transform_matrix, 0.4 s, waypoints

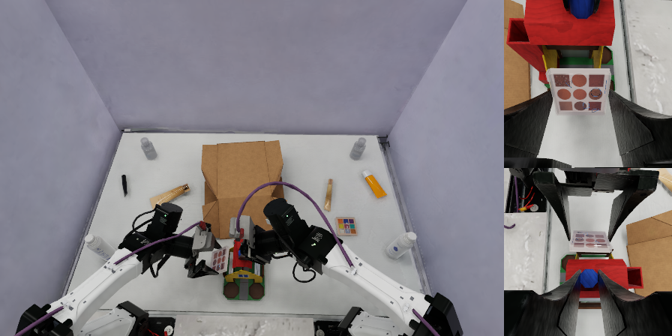R 170 7 202, 1 85 -53, 100 -1 0, 20. L 173 79 136, -5 -90 -43, -100 3 6, 71. Camera -86 -35 980, 56 2 -83, 2 -100 -1
right matrix: 0.007 1.000 0.007 0.170 0.527 -0.010 0.850 0.007 0.850 -0.002 -0.527 0.202; gripper: 0.020
left matrix: 0.040 -0.998 -0.053 0.173 -0.432 0.031 -0.901 0.079 0.901 0.059 -0.430 0.136; gripper: 0.071

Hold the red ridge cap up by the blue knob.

right matrix: 0.007 1.000 0.006 0.168 0.520 -0.009 0.854 0.007 0.854 -0.003 -0.520 0.205; gripper: 0.000
left matrix: 0.001 -1.000 -0.025 0.182 -0.438 0.022 -0.899 0.077 0.899 0.012 -0.438 0.147; gripper: 0.031
